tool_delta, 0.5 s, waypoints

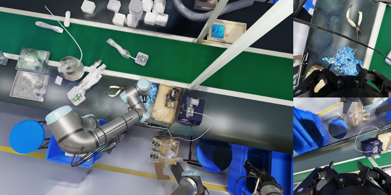R 575 910 -214, 24 87 42, -87 -1 49, 88. L -23 1225 235, 0 100 0, -7 0 100, 87. Camera 1338, 0 99 17, 100 0 0

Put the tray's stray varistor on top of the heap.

done
